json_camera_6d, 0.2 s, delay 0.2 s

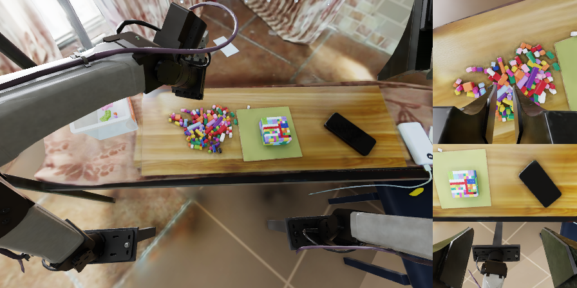R 342 -128 319, -4 -13 99, 100 -3 4, 87. L -56 -146 522, 22 -22 95, 96 21 -17, 20. Camera 557, 3 -37 -93
{"right": {"position": [0.342, -0.128, 0.319], "rotation": [-0.021, -0.992, -0.128, 0.999, -0.026, 0.039], "gripper": 0.087}, "left": {"position": [-0.056, -0.146, 0.522], "rotation": [0.162, -0.953, -0.257, 0.963, 0.210, -0.171], "gripper": 0.020}}

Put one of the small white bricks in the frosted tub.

{"right": {"position": [0.342, -0.128, 0.319], "rotation": [-0.021, -0.992, -0.128, 0.999, -0.026, 0.039], "gripper": 0.087}, "left": {"position": [0.008, -0.169, 0.535], "rotation": [0.181, -0.929, -0.324, 0.937, 0.263, -0.231], "gripper": 0.020}}
